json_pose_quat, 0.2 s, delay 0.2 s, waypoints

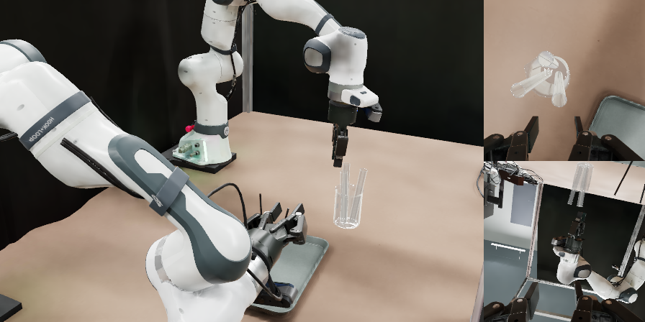R 607 -192 287, 1 99 15, -97 4 -23, 44. L 553 279 213, -4 0 -100, 40 -91 -2, 46. Camera 954 -1038 767, -43 82 -38, 88 47 0
{"right": {"position": [0.607, -0.192, 0.287], "rotation": [0.598, -0.509, 0.405, 0.468], "gripper": 0.044}, "left": {"position": [0.553, 0.279, 0.213], "rotation": [0.004, -0.978, -0.207, 0.019], "gripper": 0.046}}

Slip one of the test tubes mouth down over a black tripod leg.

{"right": {"position": [0.607, -0.193, 0.287], "rotation": [0.599, -0.507, 0.407, 0.468]}, "left": {"position": [0.561, 0.299, 0.218], "rotation": [0.002, -0.981, -0.193, 0.013], "gripper": 0.045}}
